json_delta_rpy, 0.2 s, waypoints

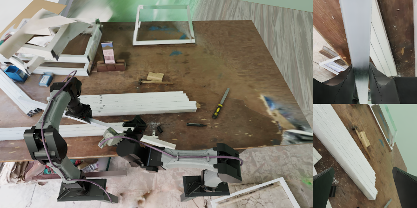R 224 44 268, 93 32 -18, 33 -48 81, 87. L 307 288 153, -4 2 -100, 94 -33 -4, 19. Camera -120 -45 978, 53 -2 -85, -3 -100 1

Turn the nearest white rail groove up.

{"right": {"position": {"x": -5.6, "y": 53.9, "z": -15.4}, "rotation": {"roll": -16.5, "pitch": -10.6, "yaw": 9.9}}, "left": {"position": {"x": 26.8, "y": -52.9, "z": 14.0}, "rotation": {"roll": -1.4, "pitch": -2.1, "yaw": 0.5}, "grip": 0.00}}
